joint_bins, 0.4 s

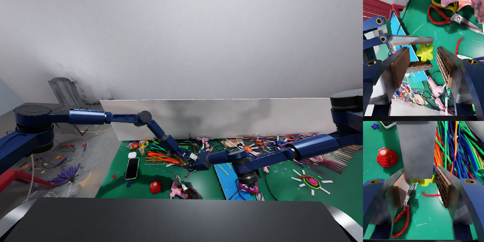R joints -33 57 -115 -158 -41 -124, 344 -31 186, 29 55 -79, 88 -47 0, 32. L joints 17 69 -66 44 -51 -1, 350 -14 205, -31 -60 -74, 35 65 -67, 36. Torso joints 149. Base. Camera 16 -1 822, 74 0 -67, 1 -100 1

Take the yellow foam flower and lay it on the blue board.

128 128 128 128 128 128 90 124 118 121 125 123 128 122 128 128 128 128
